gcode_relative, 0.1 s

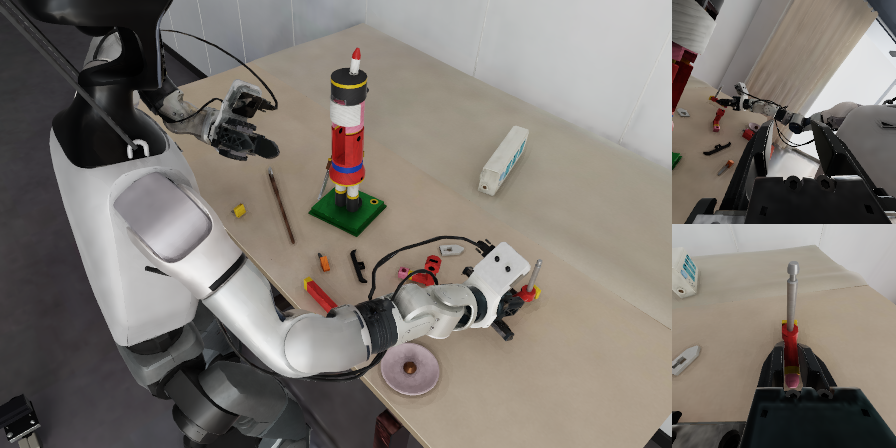R 415 -305 31, 89 -5 -46, -6 -100 -1, 14. L 189 33 190, 12 -96 26, -84 4 54, 42. Camera -66 -547 624, 40 61 -69, 83 -56 0

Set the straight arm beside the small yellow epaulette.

T1 G91 G1 X-6.4 Y11.7 Z5.1 A1.4 B-0.9 C2.3 S0.0
T2 G91 G1 X3.5 Y-2.2 Z4.9 A-1.5 B-1.3 C-1.4 S41.6
